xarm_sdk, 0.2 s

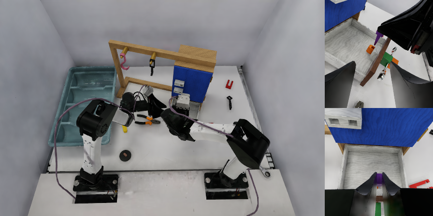R 330 -124 136, 91 -32 -27, -29 -95 13, 9. L 339 -24 120, 12 -99 1, -91 -10 40, 59. Camera -167 10 942, 53 -2 -85, -2 -100 1
right.set_servo_cartesian([330.2, -123.8, 135.8, 153.9, -72.5, 8.1])
right.set_gripper_position(79)
left.set_servo_cartesian([339.5, -23.6, 120.4, 88.4, -66.2, 8.1])
left.set_gripper_position(545)

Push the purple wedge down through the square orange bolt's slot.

right.set_servo_cartesian([330.2, -123.3, 133.6, 154.3, -72.7, 7.5])
right.set_gripper_position(0)
left.set_servo_cartesian([339.5, -23.6, 120.6, 88.3, -66.3, 8.2])
left.set_gripper_position(554)
